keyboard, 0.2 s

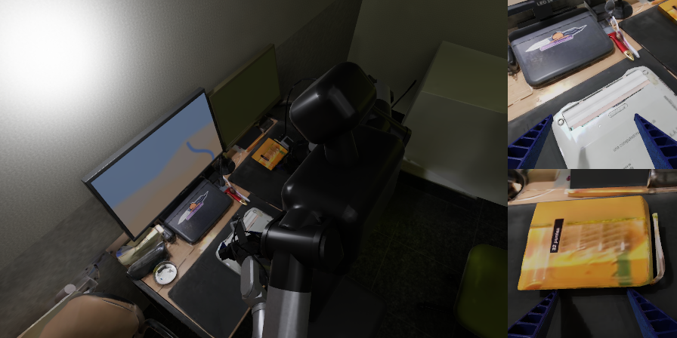R 129 1134 939, -56 71 43, 61 0 80, 82. L -65 1027 493, -32 62 71, 91 0 41, 102. Camera 1153, 0 79 62, 100 1 0

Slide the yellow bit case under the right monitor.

R> a21 w16 i1 j3
